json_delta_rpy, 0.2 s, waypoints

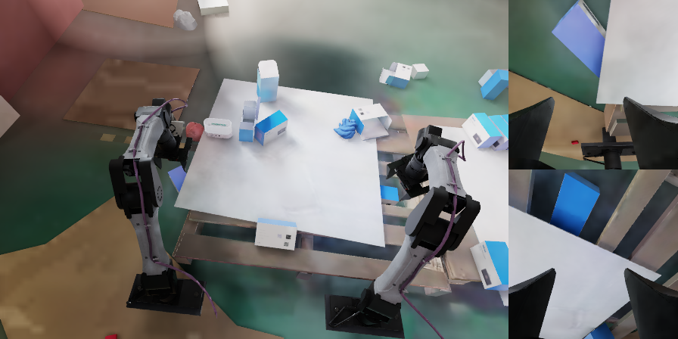R 396 -426 202, 11 -20 -97, -92 -39 -2, 87. L 401 372 198, 13 -2 -99, -2 -100 2, 87. Camera -121 41 1025, 55 4 -84, 10 -100 2

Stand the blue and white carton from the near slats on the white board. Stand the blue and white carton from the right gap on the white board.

{"right": {"position": {"x": 25.6, "y": -25.4, "z": -22.8}, "rotation": {"roll": -0.6, "pitch": -0.1, "yaw": -14.9}}, "left": {"position": {"x": 22.9, "y": 9.6, "z": -21.7}, "rotation": {"roll": 0.7, "pitch": 0.9, "yaw": -0.6}}}
